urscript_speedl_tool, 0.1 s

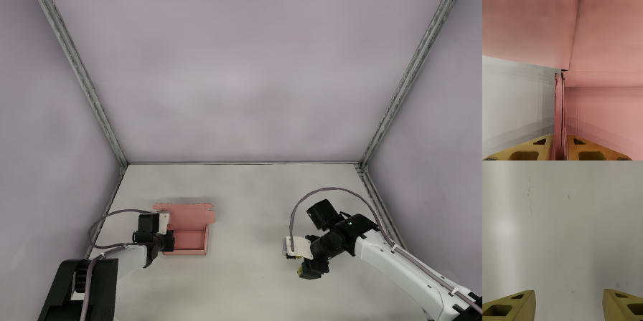R 179 726 288, -41 91 2, 5 1 100, 39. L -269 832 425, 1 80 61, 100 -1 0, 6. Camera 861, 0 71 70, 100 -1 0

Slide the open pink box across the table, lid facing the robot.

speedl(in_tool([0.000, 0.000, 0.000, 0.00, 0.00, 0.00]), a=5) # right
rq_move(146) # right
speedl(in_tool([-0.001, 0.003, -0.001, 0.00, 0.00, 0.00]), a=5) # left
rq_move(250) # left
